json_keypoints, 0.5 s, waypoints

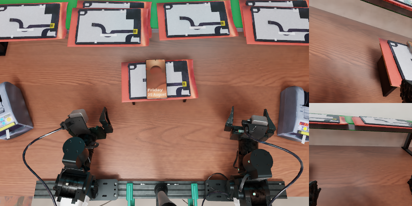R 240 -274 204, 99 -16 -6, -14 -98 17, 96. L 248 239 161, 96 -3 -27, 5 -96 28, 95. Camera 24 29 910, 33 0 -94, 1 -100 0
{"right": {"points": [121.8, -255.0, 211.4, 248.4, -217.3, 194.0, 231.8, -330.1, 213.3]}, "left": {"points": [133.0, 242.6, 193.2, 251.0, 183.4, 176.6, 245.8, 293.9, 144.9]}}

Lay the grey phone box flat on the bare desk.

{"left": {"points": [221.5, 122.1, 265.2, 317.3, 66.1, 191.8, 304.1, 179.5, 178.1]}}
